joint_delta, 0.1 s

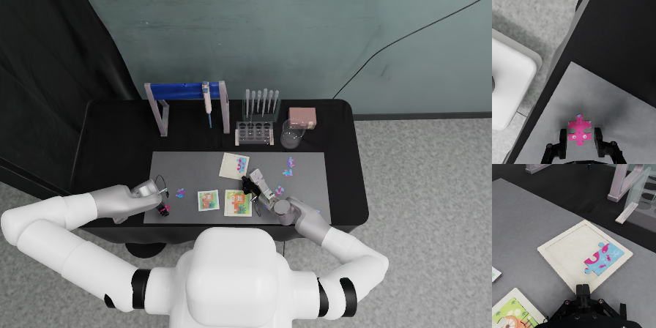R joints 22 42 -64 -101 44 11 -14, 426 -14 17, 65 60 -47, 67 -74 0, 0. L joints -106 65 139 -115 112 -54 6, 288 303 23, 0 0 -100, 83 55 0, 37. Camera 19 -30 1186, 38 1 -93, 4 -100 1

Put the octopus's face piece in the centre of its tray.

L534503476508519498505498
